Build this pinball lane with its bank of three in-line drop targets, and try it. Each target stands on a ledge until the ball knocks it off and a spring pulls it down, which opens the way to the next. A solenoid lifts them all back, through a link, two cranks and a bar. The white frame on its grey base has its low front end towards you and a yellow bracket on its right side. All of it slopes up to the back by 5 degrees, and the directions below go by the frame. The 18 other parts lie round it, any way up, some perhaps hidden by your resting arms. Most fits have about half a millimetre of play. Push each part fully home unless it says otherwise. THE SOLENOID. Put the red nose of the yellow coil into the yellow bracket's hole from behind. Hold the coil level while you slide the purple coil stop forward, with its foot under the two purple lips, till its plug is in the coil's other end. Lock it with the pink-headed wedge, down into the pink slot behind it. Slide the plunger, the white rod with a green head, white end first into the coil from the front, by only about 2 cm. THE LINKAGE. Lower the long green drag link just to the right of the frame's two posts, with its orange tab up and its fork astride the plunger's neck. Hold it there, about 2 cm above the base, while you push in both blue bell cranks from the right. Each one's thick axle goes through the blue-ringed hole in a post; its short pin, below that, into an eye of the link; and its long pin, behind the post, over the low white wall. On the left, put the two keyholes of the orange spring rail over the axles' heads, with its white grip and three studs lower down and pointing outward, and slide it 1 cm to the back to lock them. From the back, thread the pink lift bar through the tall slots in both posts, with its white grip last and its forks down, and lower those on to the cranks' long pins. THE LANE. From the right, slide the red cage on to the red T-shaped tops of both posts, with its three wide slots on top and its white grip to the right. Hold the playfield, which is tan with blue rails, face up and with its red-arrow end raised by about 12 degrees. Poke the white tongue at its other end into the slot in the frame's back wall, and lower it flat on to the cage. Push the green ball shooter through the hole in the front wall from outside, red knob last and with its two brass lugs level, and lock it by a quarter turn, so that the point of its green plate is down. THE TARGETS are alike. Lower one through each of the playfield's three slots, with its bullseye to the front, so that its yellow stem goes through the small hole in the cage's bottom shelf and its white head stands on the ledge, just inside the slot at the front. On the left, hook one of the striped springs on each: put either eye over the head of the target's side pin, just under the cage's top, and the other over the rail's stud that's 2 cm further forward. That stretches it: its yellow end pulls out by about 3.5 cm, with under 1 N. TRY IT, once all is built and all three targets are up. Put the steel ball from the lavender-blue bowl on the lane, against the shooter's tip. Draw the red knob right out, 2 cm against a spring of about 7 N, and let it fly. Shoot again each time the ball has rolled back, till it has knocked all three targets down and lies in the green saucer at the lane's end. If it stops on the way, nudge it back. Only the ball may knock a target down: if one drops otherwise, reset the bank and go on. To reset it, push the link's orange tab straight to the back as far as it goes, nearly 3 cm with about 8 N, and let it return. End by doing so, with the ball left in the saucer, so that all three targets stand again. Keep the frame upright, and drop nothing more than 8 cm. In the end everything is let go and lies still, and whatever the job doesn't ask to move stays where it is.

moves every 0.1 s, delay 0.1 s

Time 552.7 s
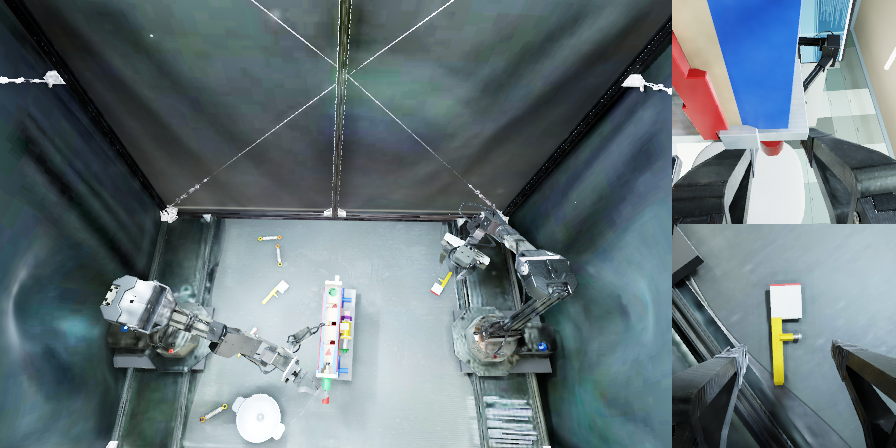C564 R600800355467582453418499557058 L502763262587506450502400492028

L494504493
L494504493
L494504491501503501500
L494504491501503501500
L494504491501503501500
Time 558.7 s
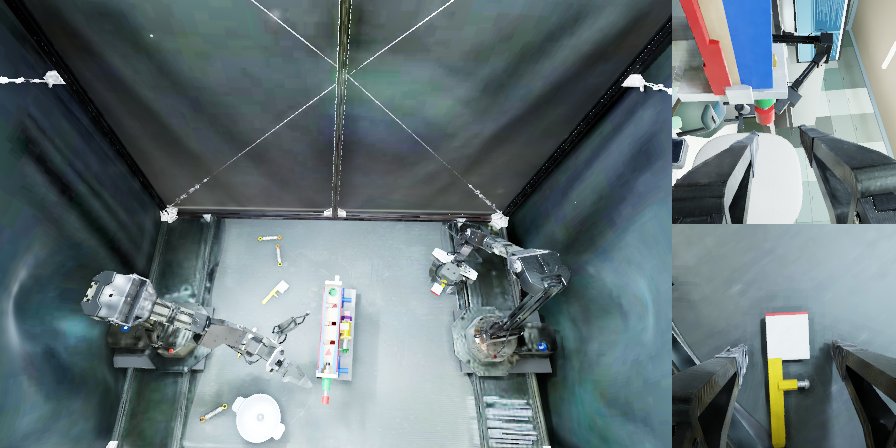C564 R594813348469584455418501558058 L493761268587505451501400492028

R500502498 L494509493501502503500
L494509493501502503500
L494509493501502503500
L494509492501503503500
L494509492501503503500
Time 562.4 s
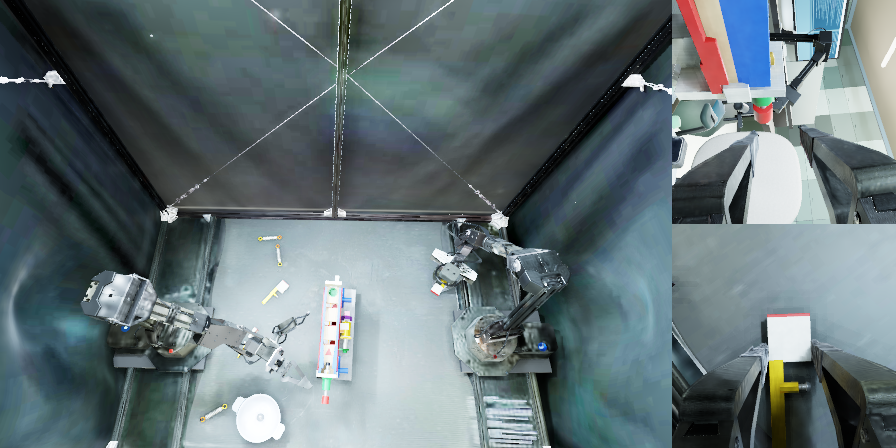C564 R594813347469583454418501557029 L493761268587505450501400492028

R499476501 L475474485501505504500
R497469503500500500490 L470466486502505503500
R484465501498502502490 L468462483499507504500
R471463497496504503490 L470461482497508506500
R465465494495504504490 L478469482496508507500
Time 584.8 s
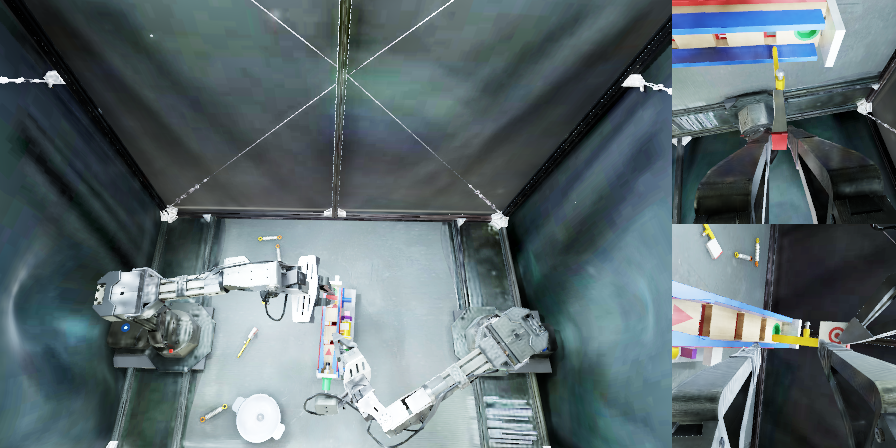C564 R506743295452542577485410540040 L505736315552585506506489599009

L499509500
L498507500
L498507500
L498506500
L498506500
L498505500
L498505500
L498506500
L498506500
L498506500
L498506500
L499505500
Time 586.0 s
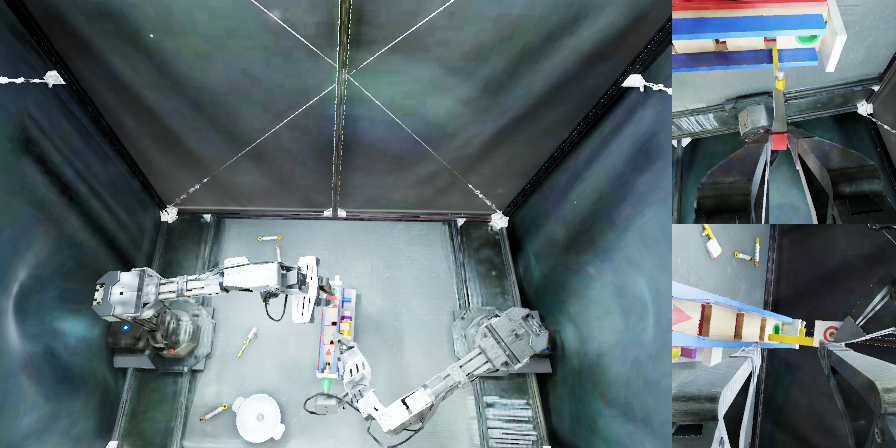C564 R506743296452542577485410540040 L505737315552586506506489599009

L499504501
L500503501
L500503501
L499503500
L500503500
L500502500
L500502500
L500502500
L500502500
L500502500
L500502500
L500505500
L500508500
L500508500
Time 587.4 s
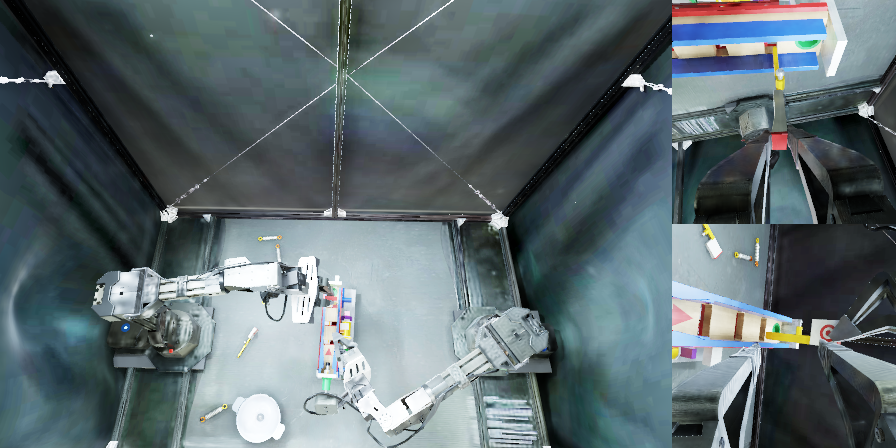C564 R506743296452542577485410540040 L504739315551586506507489599009

L501508500
L501509500
L501508500
L500505500
L500502500
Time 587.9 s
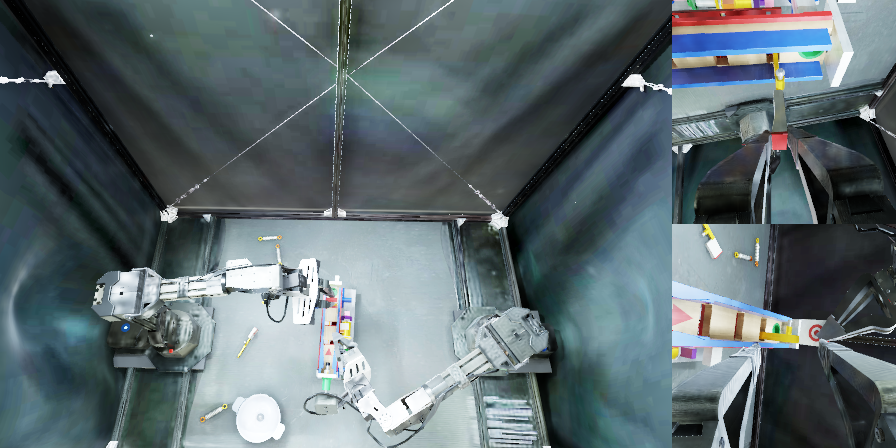C564 R506743296452542577485410540040 L505742315551586506507489599009

hold
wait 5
L500504501
L501506501
L501508501
L501508500
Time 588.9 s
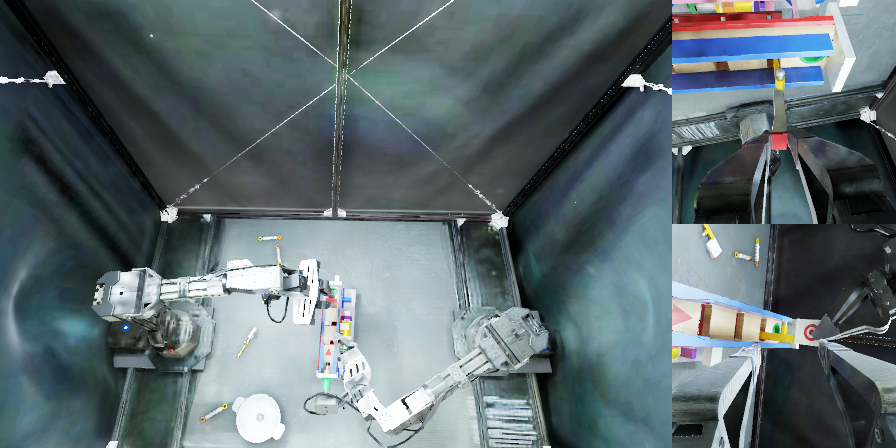C564 R506743296452542577485410540040 L505743315551586506507489599009

L500505500
L500503500
hold
hold
hold
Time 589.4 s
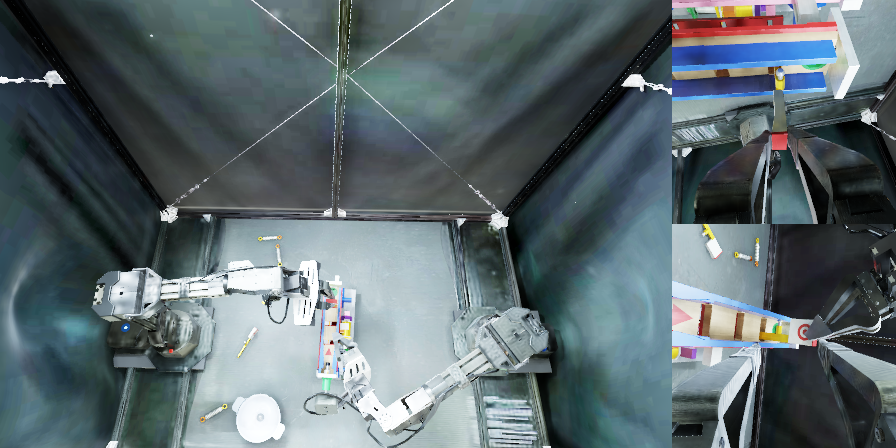C564 R506743296452542577485410540040 L505745315551586506507489599009

hold
L500502500
L500504500
L501506500499501501492
L501506500
L501508500
L501510500
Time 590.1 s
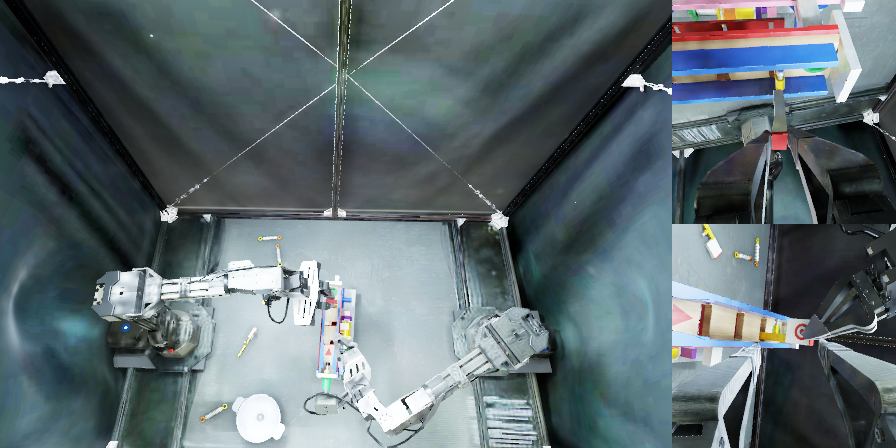C564 R506743296452542577485410540040 L505746315551586505508490599009

L501511500
L501511501
L501508501
L501505500
L501504500
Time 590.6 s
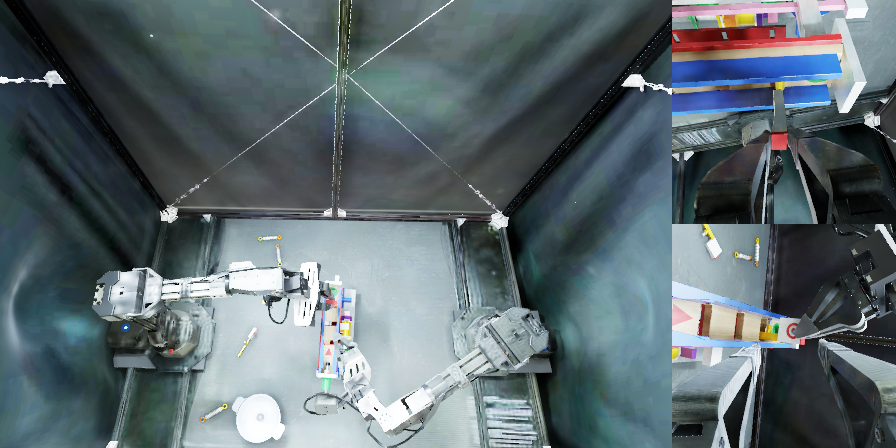C564 R506743296452542577485410540040 L505749315551586505508490599009

L501504500
L501503500
L501503500
L501503500
L501503500
L501503500
L501503500
L501503500
L501503500
L501503500
L501503500
L501502500
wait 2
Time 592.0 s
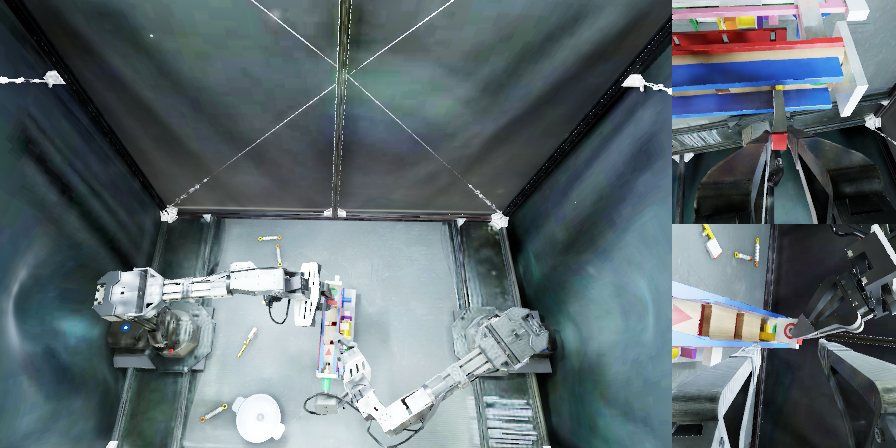C564 R506743296452542577485410540040 L505750315550586505508490599009

hold
L501503500
L502504501
L501506501
L500508501
L500508500
L500509500
L500506500
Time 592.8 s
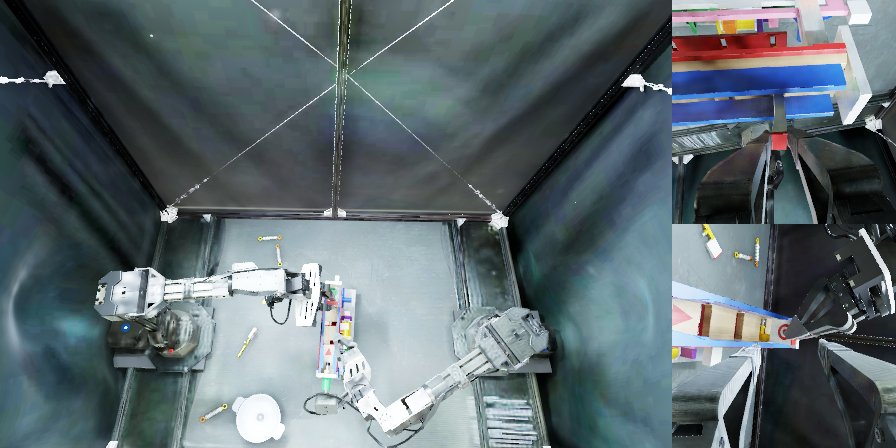C564 R506743296452542577485410540040 L505752316550586505508490599009

L499504500
hold
hold
hold
hold
hold
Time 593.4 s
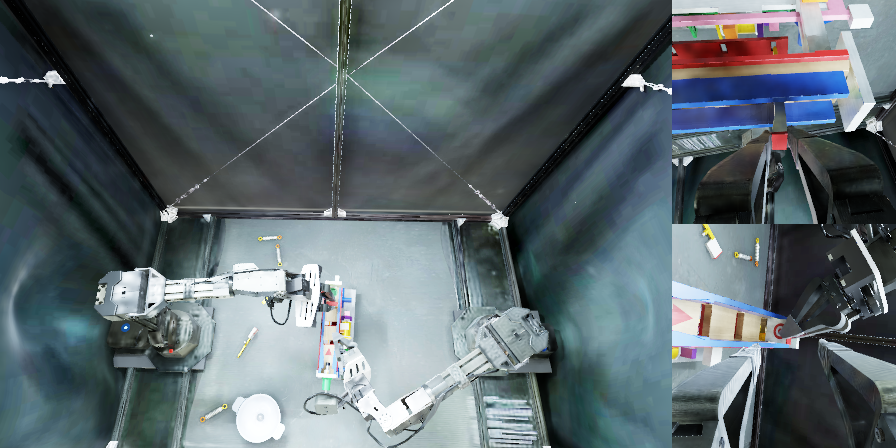C564 R506743296452542577485410540040 L505753316550587505508490599009

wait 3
L501499499500501499492
L501499500500501498492
hold
hold
L499497500
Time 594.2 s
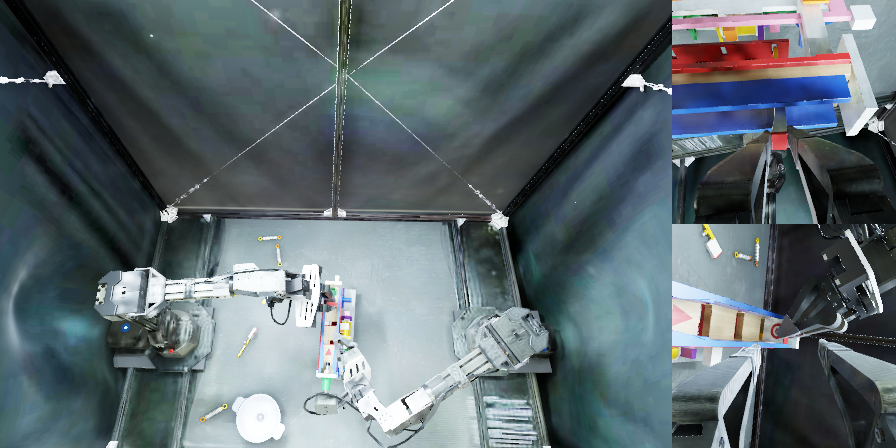C564 R506743296452542577485410540040 L505754316550586504509490599009

L500497500
L500497500
L500497500
L500497500
L500497500
L500497500
L500497500
L500497500
L499497500
L500497500
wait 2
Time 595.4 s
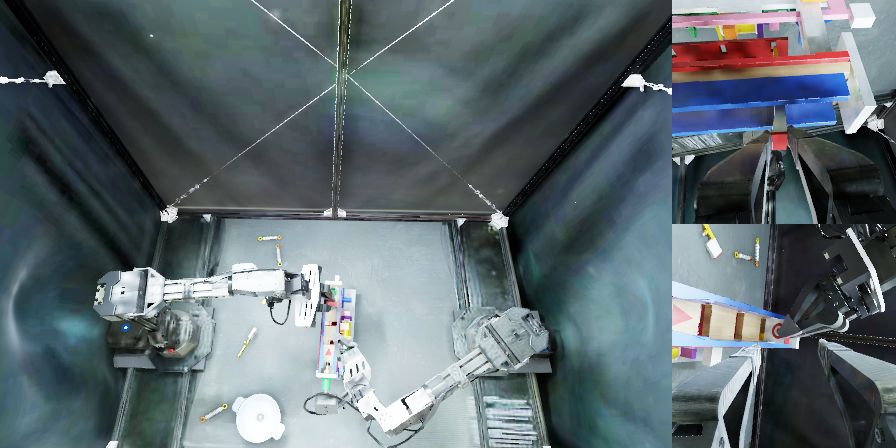C564 R506743296452542577485410540040 L505754316551586504509490599009

hold
L500501499
L500503498499500499492
L500504499
L500506499
L500507499
L501506500
L500506500
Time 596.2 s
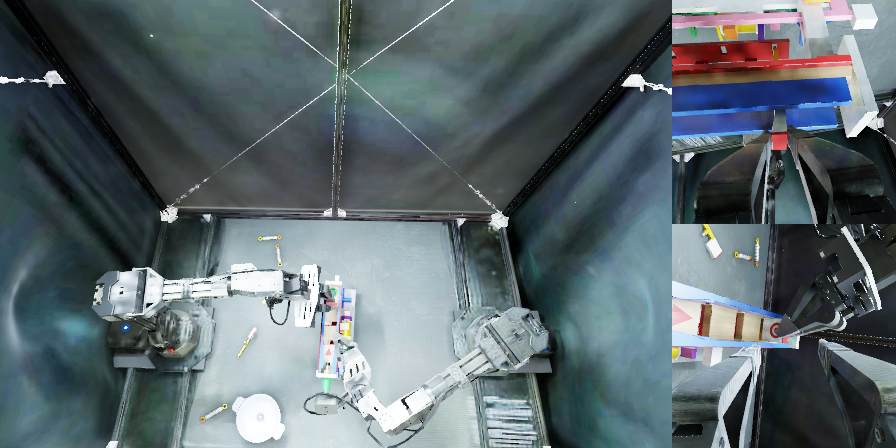C564 R506743296452542577485410540040 L505755316552585504508491599009

L500506500
L501506499
L500506500
L500506499
L500505500
L501506500
L501506500
L500506500
L500506500
L500506500
L500505500
L500505500
L500505500
L500505500
L500504500500500502492
L500502500501499503492
L500503500
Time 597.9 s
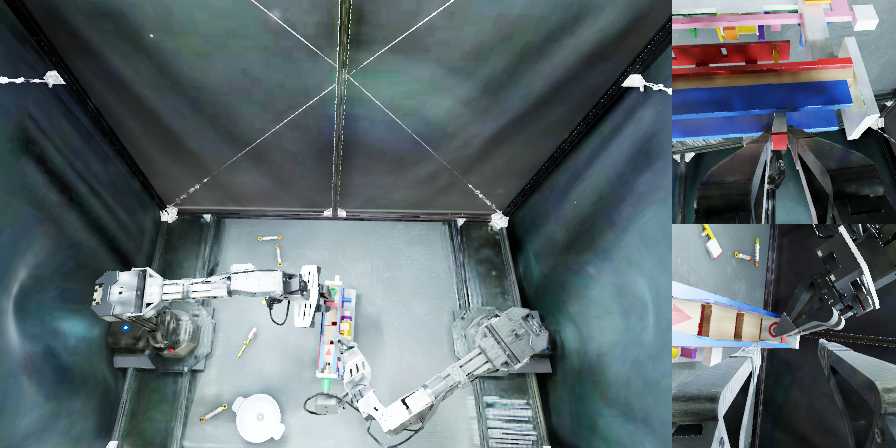C564 R506743296452542577485410540040 L505755316552585504508491599009

L501503500
L502503500
L502503499
L501503499
L501503499
L501503500
L501503500
L501503500
L502503500
L502503500
L501503500
L501503500
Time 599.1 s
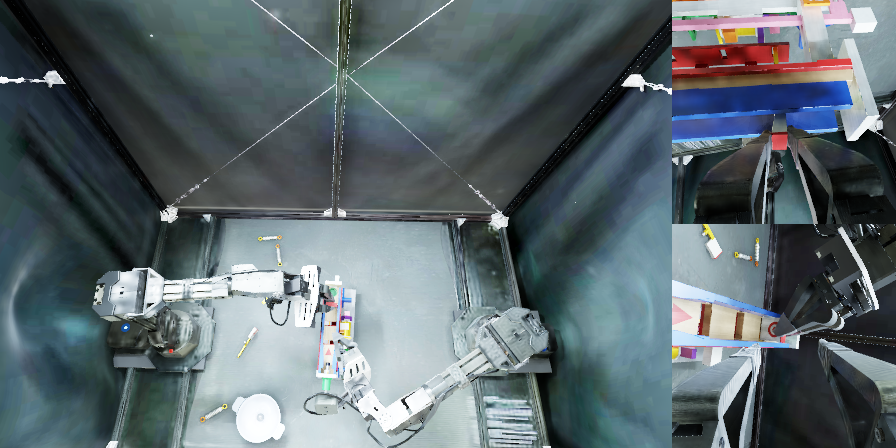C564 R506743296452542577485410540040 L505755316552586504508490599009

L501503500
L501503500
L501503500
L501503500
L501503500
L500503499
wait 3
L500499498
L500500497
L500501497
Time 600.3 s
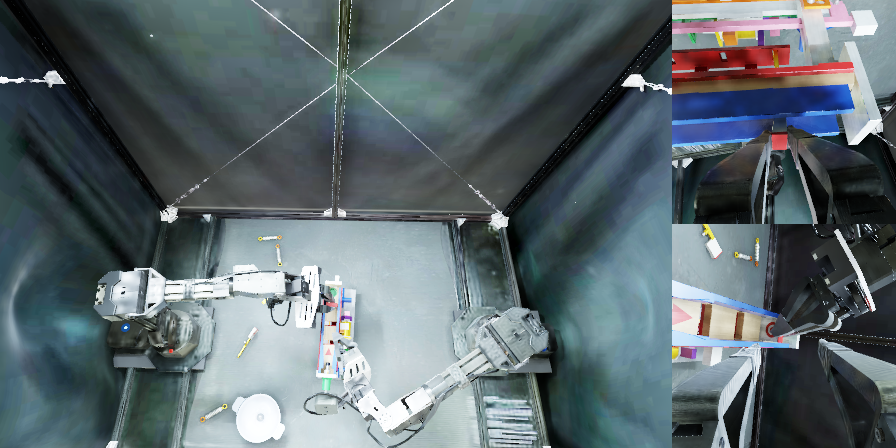C564 R506743296452542577485410540040 L505756316551586505508490599009

L500503496
L500503496
L499503497
L499503497
L499503497
L499502497
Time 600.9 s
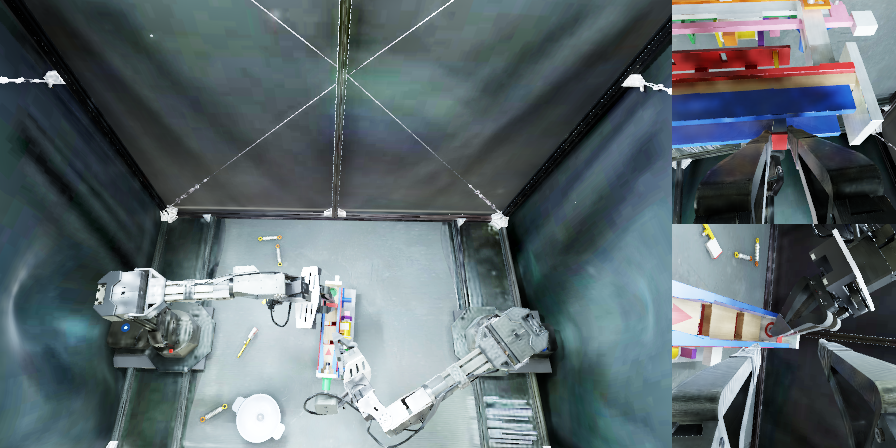C564 R506743296452542577485410540040 L505756316551586505507489599009

L499502497
L499502497
L499502497
L499501497
L499501497
L500501497
L499501497
L499501497
L499501497
L499499500499501500514
L498498502499501500512
L498498503499500500509
L499497503
L499497504
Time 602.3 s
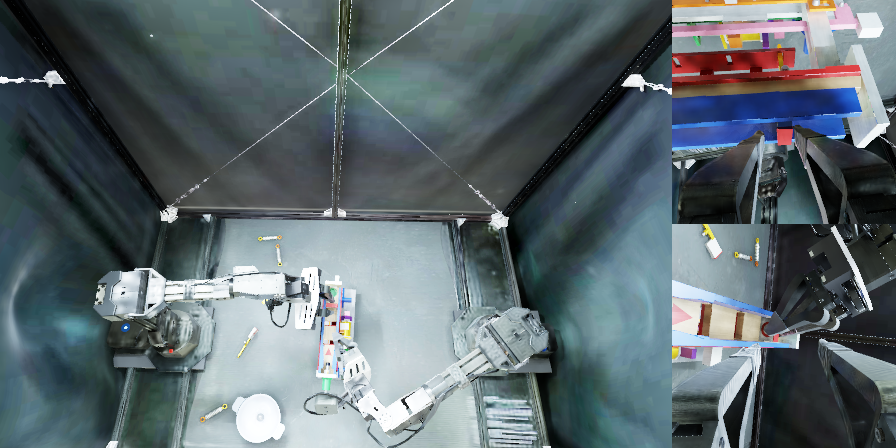C564 R506743296452542577485410540040 L505757315550586504508491599020

L499497504
L499497504
L500497504
L500497504
L500497504
L500497504
L500497504
L500497503
L500497503
L500497501
L500497501
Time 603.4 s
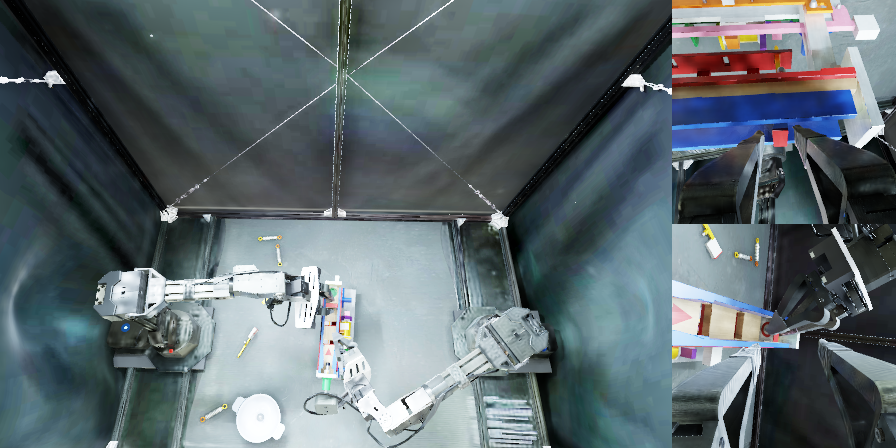C564 R506743296452542577485410540040 L505757316550586504508491599020

L500497500
L500497500
L500497500
L500497500
L500497500
L500498500
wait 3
L497494500500501500534
L494489500500501500534
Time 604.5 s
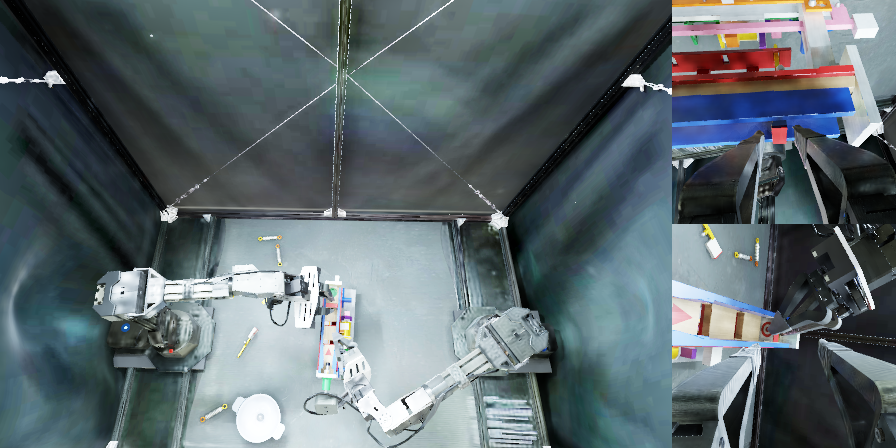C564 R506743296452542577485410540040 L505756316550586504508491599026

L489481500500500500522
L486473499501500500505
L482477501504505501500
L480486502508510502500
L479497504511514504500
